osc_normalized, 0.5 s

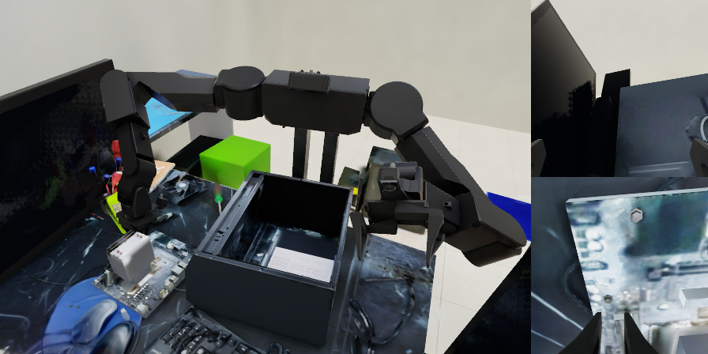R 403 -427 37, 15 -1 -99, 28 96 3, 15. L 539 217 333, 96 -2 -28, -10 -95 -29, 99. Base. Camera 959 138 744, -78 -25 -56, -31 95 0

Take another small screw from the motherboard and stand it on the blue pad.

[-0.018, 0.008, -0.031, 0.011, -0.001, 0.010, 0.70, 0.000, 0.000, 0.000, 0.000, 0.000, 0.000, -0.98, 0.000, 0.000, 0.000]
